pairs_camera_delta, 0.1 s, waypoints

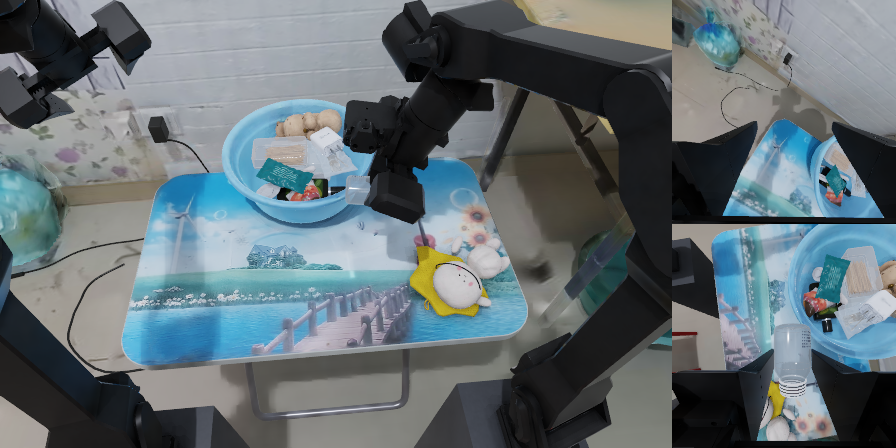R 50 -47 583, -40 53 75, 10 -79 61, 36. L -325 -185 579, -13 8 99, 77 -61 15, 86. Camera 578, -1 -61 -79

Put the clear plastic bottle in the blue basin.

R: position x=-16 y=-27 z=-1 rotation rx=+0.3 ry=+1.5 rz=+2.5 grip=-6 | L: position x=+0 y=+0 z=+0 rotation rx=-0.5 ry=-0.2 rz=+0.1 grip=+1
